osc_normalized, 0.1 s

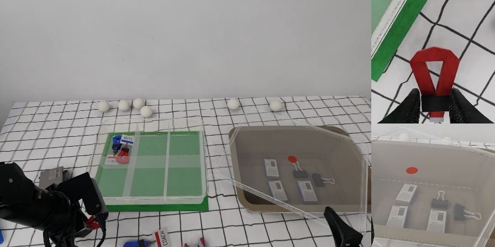R 177 -274 145, 94 10 -33, 12 -99 3, 100. L 188 244 58, 12 -18 -98, -84 -55 0, 22. Camera 13 18 546, 69 2 -73, 0 -100 -3

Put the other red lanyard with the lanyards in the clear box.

[0.000, 0.000, 0.000, 0.000, 0.000, 0.000, -1.00, 0.021, 0.001, 0.029, 0.004, 0.004, 0.025, 0.70]
